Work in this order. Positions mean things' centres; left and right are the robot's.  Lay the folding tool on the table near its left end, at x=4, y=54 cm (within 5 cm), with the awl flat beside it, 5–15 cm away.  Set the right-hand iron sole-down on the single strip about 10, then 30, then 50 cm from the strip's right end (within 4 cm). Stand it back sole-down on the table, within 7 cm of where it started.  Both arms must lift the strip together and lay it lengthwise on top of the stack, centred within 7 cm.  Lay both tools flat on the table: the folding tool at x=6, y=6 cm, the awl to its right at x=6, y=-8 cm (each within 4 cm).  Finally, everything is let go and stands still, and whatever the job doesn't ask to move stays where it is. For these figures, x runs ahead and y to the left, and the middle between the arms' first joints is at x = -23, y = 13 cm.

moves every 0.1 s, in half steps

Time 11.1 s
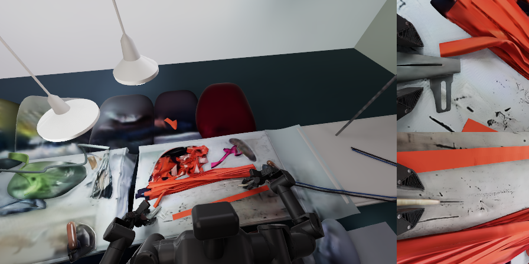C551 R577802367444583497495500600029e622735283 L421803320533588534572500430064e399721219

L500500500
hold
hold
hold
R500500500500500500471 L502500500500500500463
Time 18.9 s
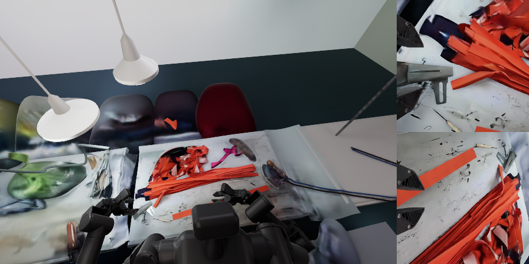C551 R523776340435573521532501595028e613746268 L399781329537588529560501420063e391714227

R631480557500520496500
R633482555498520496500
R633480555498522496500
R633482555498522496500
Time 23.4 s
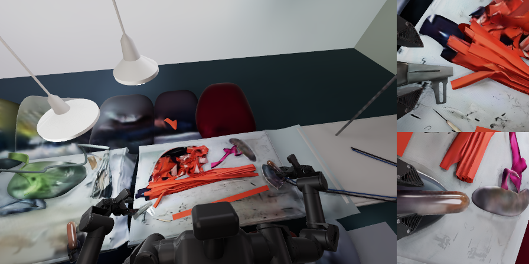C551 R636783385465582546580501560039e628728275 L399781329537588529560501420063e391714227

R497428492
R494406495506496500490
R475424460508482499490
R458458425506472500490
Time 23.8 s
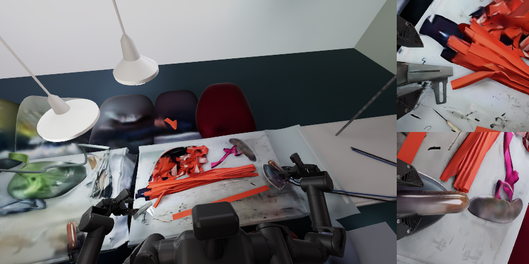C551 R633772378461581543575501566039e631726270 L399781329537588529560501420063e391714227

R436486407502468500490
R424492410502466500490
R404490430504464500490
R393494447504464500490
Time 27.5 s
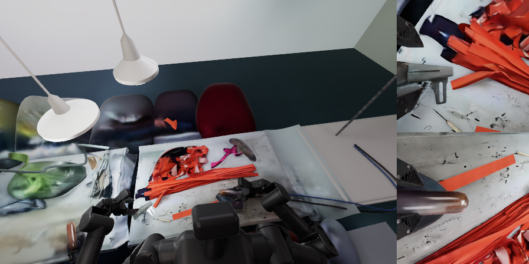C551 R549779343442581506513501599039e627732265 L399781329537588529560501420063e391714227

R484520499
R492514503
R494510500
R494504500
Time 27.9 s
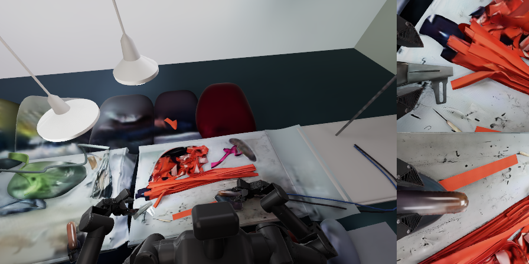C551 R549782343442581507512500599039e626733264 L399781329537588529560501420063e391714227

R496502500
R496502500
R496502500
R496502500
R496502500
R496500500
R496500500
R496502498
R496502500
R496500500
R496500498
R494476499
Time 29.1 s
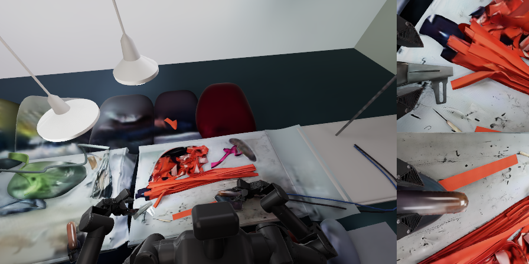C551 R549782343442581507512500599039e626733264 L399781329537588529560501420063e391714227

R494452499
R461444491502490500490
R427444490506484501490
R392460475504478504490
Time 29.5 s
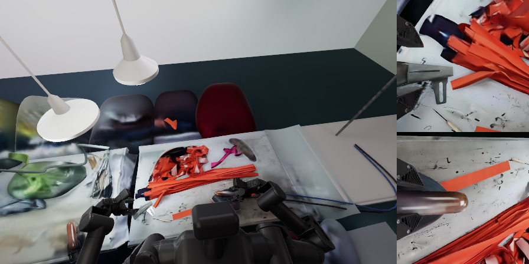C551 R541776341442582503508502600039e625734272 L399781329537588529560501420063e391714227

R375474468504474504490
R367480465504472504490
R367480467506472501490
R371480469506474503490
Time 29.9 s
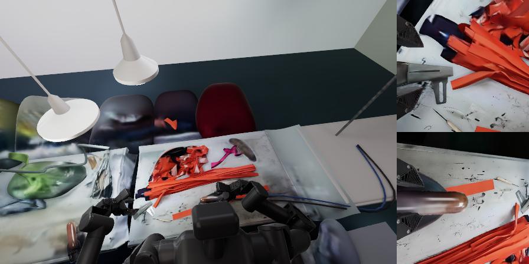C551 R517775333443582493492502600039e616739288 L399781329537588529560501420063e391714227

R373478468506474503490
R408500478504480504490
R439520489504486504490
R472528498502494502490
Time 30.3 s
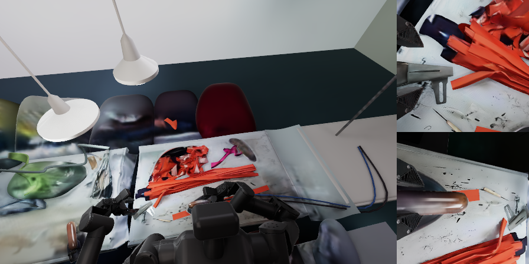C551 R502779329443581488481502598039e606742298 L399781329537588529560501420063e391714227

R486520499
R492512501
R494510500e495512486
R494504500e495510488
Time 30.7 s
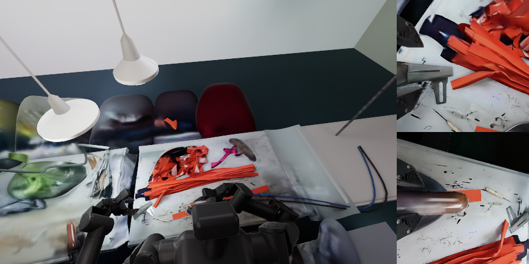C551 R501782329443581488480500598039e606744296 L399781329537588529560501420063e391714227

R494502500
R496500500
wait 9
R500474498
R502450498
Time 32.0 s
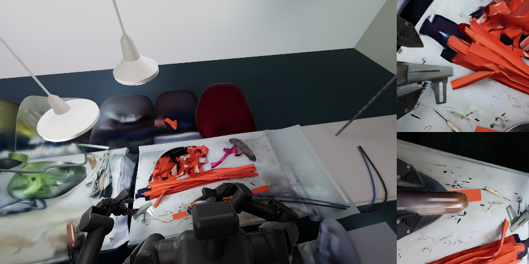C551 R501781329443581487481502598039e605743297 L399781329537588529560501420063e391714227

R506408501
R505376510506498503490
R524372524510504505490 L508500499
R547386528508510505490 L518500499500502500500
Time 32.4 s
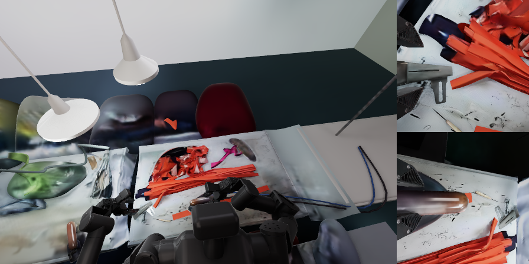C551 R506762329443581487483503598039e606738303 L400781328537588528560501420063e391714227

R579422538506528501490 L530502496500506500500
R600446544508544501490 L538504495500506500500
R614472545506548501490 L548504494498506500500
R620490540502546500490 L553504492498508500500
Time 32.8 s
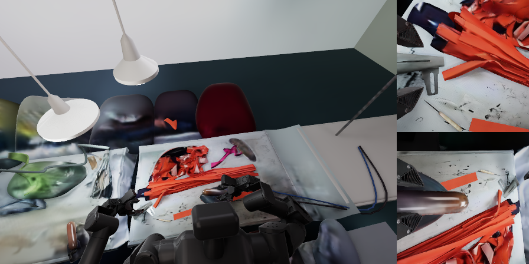C551 R526753337441581506510501599039e615736294 L408781327539588526557500418063e391714227

R624498540500546498490 L562504493500510500500
R622498540502546498490 L566504493500510500500
R624498542502548500490 L571504490500512500500
R626498544500548500490 L569504490500512502500
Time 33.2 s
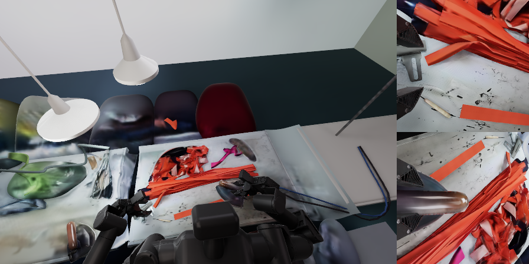C551 R551754345446581523541501591039e620739278 L421782326540588524551500414063e391715227

R628498545502546500490 L569504490500510500500
R628498545502546500490 L570504492500510500500
R628500547502548500490 L572502494500512500500
R627502550504548500490 L574502492500512500500
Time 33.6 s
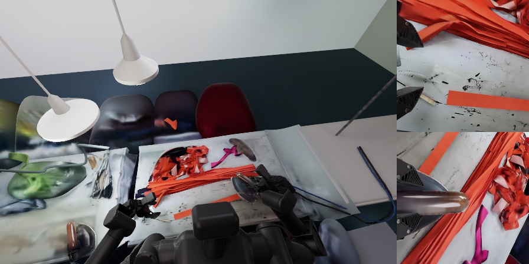C551 R576755354456581539568501574039e620740269 L435783324541589521545500411063e389715231

R621506552504540500490 L572502492500512500500
R619508552502532500490 L572504492500512500500
R617510556502518498490 L570506492502512500500
R613508557504506498490 L570508492502512498500
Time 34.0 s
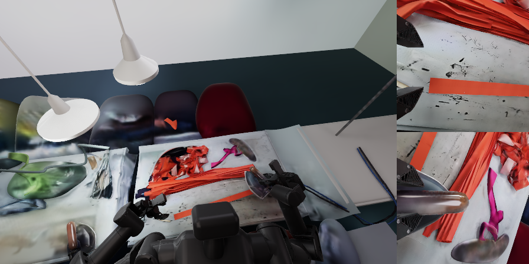C551 R598760364464582544579502562039e618743268 L449785322543588518538500408063e386715238

R609510559506504500490e509490511 L570512492500510498495
R610512563506504500490e521476516 L568516492500510500495
R609512561 L560516493500512500492
R612514565 L554516494500510500495
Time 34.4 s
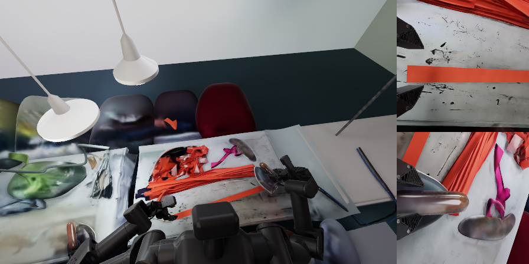C551 R618767375463582545579502561039e620740272 L461788320545588515532500405057e385717248

R604514566 L542514498500508502494
R602514564e528458546 L538510497500508500500
R570524546e521468530 L526508502
R547534528 L518506502
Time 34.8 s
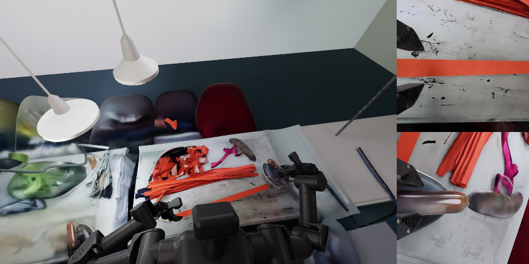C551 R635775384465582546580500560039e622736278 L468791319545588512528499404053e385720255

R517536517 L508502503e499498512
R503530512 L502500504e495490508
R501514510 L496500504
R501504510 L496500502
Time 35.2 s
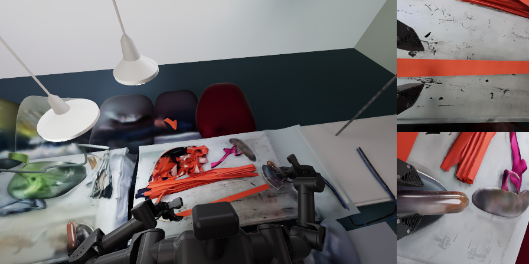C551 R636783386465581546579500561039e621737279 L469791319545588513528499404053e385720256

R502500506
hold
hold
hold
hold
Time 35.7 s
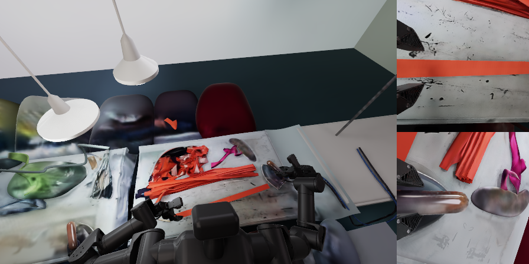C551 R636783386464581547579500561039e621737279 L469791320545588513528500404053e385720256

R500498502500502500524
R500498502500502500524
R500496500500500500521
R498498500500500500508
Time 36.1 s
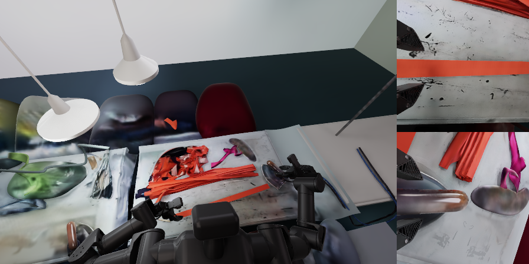C551 R636783386465581547580500560061e621737279 L469791320545588513528500404053e385720256

R498476500
R498454498
R496430494500496498500
R491420491500492498500
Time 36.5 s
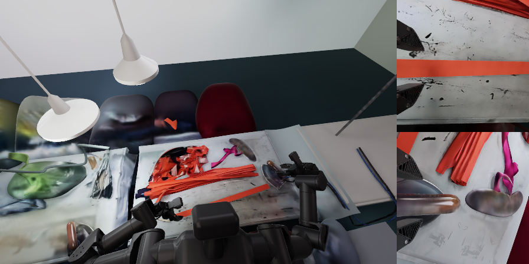C551 R635773385464581546579500562061e623735279 L469791320545588513528500404053e385720256

R480450482499476492500
R470484472497462488500
R460512459493458487500e528468474
R458518457495456486500e530466471
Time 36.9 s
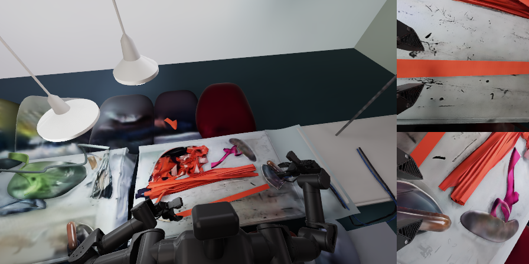C551 R628768380459584535560495580061e628729276 L469791320545588513528500404053e385720256

R462524455493456485500
R462528455493456485500
R462530459493454487500
R465534461493456487500e522462496
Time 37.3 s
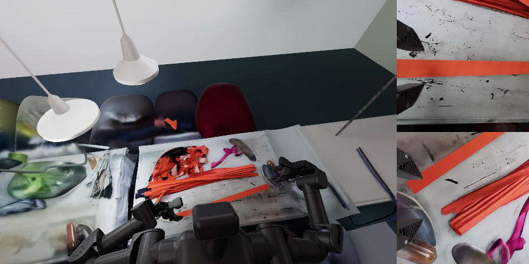C551 R620773372459589519530493595061e631725274 L469791320545588513528500404053e385720256

R469538466493456487500e522456502
R475544464493456485500
R475550468493456487494
R478550472495456486494
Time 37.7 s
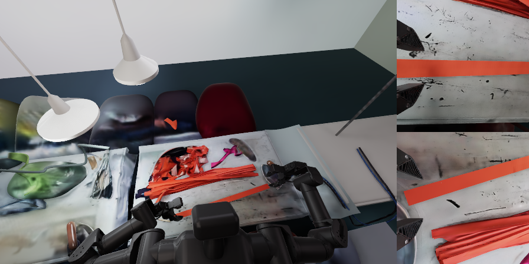C551 R614782366465594504498495600059e633720276 L469791320545588513528500404053e385720256

R480548478495460486492e504480528
R482546481495462488495e501484530
R491534485495472490500
R491524491495482492500
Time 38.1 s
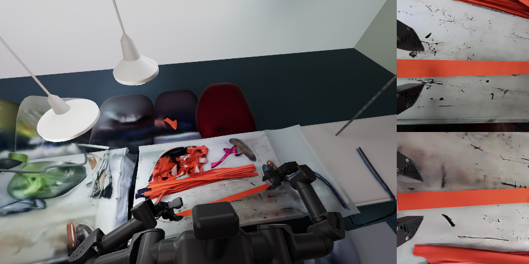C551 R611789363473596493474499597053e633718280 L469791320545588513528500404053e385720256

R494512497498490496500
R498504498e502492504
Re504490500
R504502498
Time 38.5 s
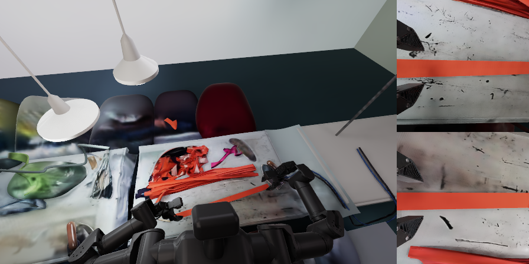C551 R610790362474596492471500596053e633718282 L469791320545588513528500404053e385720256

hold
hold
R492524497 L510520501
R481546494 L520542502
R479560492 L520550500
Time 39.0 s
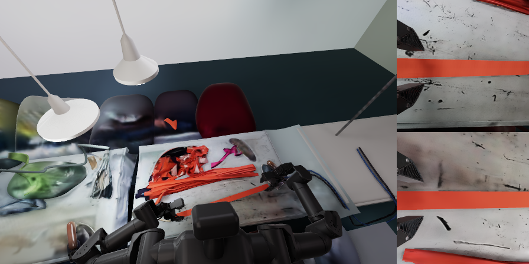C551 R608796362474596493471500596053e632720282 L471796320545589513529500404053e386723257

R487560491 L512548499
R494544495 L504536500
R498528498 L504526500
R500510500500500502467 L502510504502498500467
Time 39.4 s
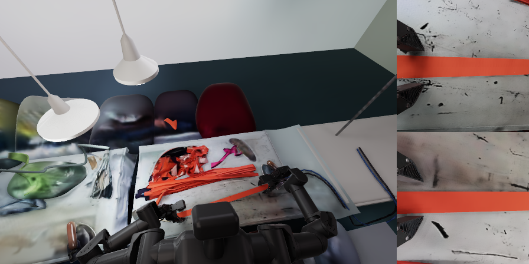C551 R607804361474596492471500596050e630723282 L472803320545588513528500404049e387725257

R498500500500500500467 L502498502502498500467
R500498500500500500475e506488501 L498500498500500502475
R500502498500500500485e506488501 L496500500500500502484
R502502498500500498485 L496498500500500500484
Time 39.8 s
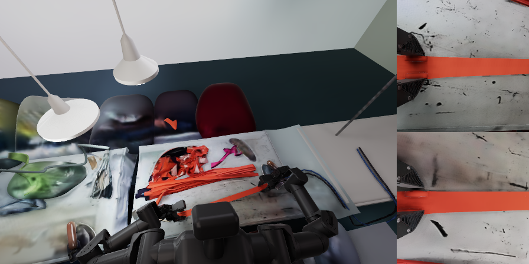C551 R607803362473596492471500596036e630722282 L472802320545588513529500404037e388725257

R502502498500500498485 L496498500500498500484
hold
hold
hold
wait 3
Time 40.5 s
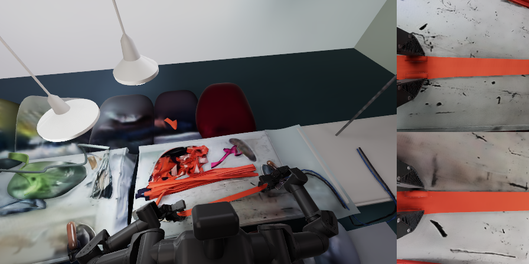C551 R607803362473596492471500596036e631722282 L472802320545588514529500404037e387725257

R502476498 L500478500
R500452498 L502452502
R500422506 L503422508
R497408506 L499406514
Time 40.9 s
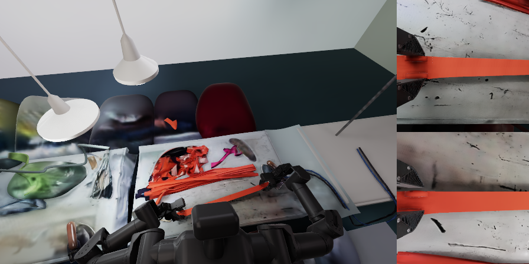C551 R606793361473596492471500596036e633718282 L471792319545589512530498405037e387723258

R480414528 L478410544504504500490
R463430543502502500490 L460422570504506500490
R439458565502506502490e476516554 L432454600506504501490
R430480578502506500490e465522567 L423478613504506502490
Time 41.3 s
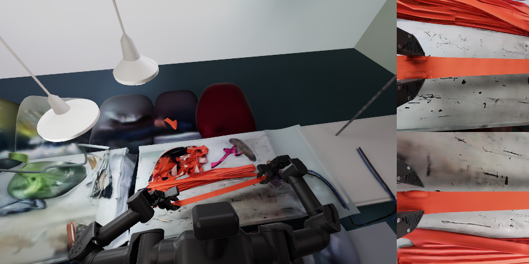C551 R599782370474596492475501597036e630718288 L463780333546588511525499403037e384717264

R424492581502504500490 L417494615502506502490
R424492581504504502490 L419496613
R424494579502506502490 L419496611502504502490
R428494578500508502490 L421494613502506500490
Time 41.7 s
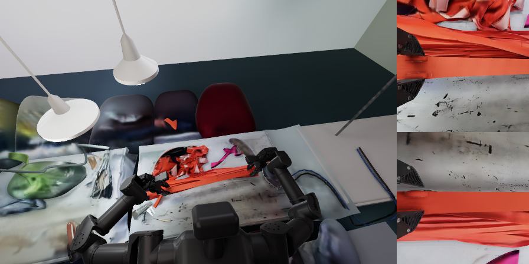C551 R584782385473596493479501598036e620724302 L446779354546588509521499402037e384716272

R439510567e455494562 L434510596502504500490
R452526552502504500490e466490547 L448528579502504500490
R476542528 L475542540
R487548515 L488550519
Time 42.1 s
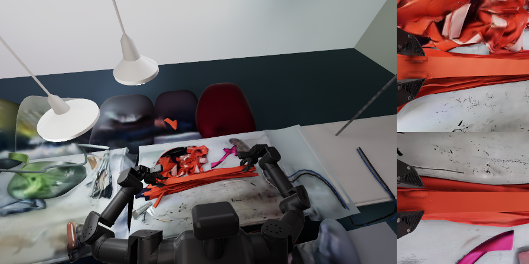C551 R576788394473596495481500598036e613724311 L437785367546588509519500402037e388721279

R498542504 L499542506
R500532500 L500534500
R500518500500500500516 L500516500500500500515
R500508498500500500516e506488501 L502506498500500500515
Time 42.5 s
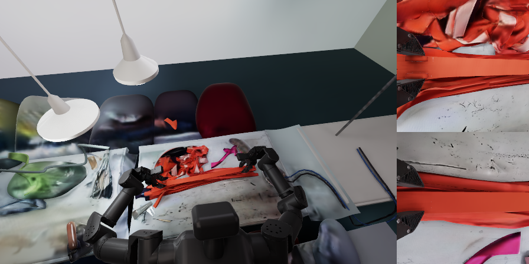C551 R576794394473596495481500598042e611725312 L437791367546588509519500402042e389723279

R500502500500500500513e510484503 L502502500500500500512
R504496502500500498505 L502500500502502500505
R500496502
hold
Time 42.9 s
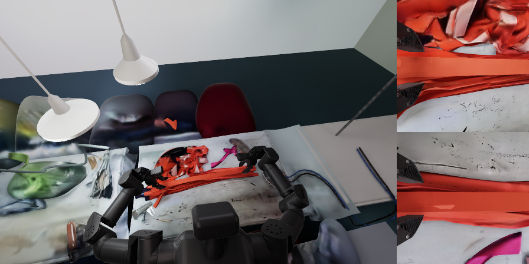C551 R576794395473596495481500598050e612724312 L437791367546588509519500402050e389723279

hold
hold
hold
hold
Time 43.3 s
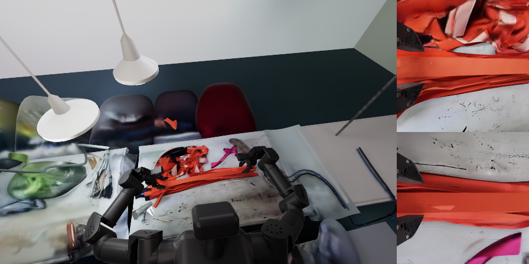C551 R576794394473596495481500598050e612723312 L437791367546588509519500402050e389723279

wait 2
R500474500 L500492500
R498448500 L500484500
R466434483501504508500 L500472500
R437436463501510514500 L500464500
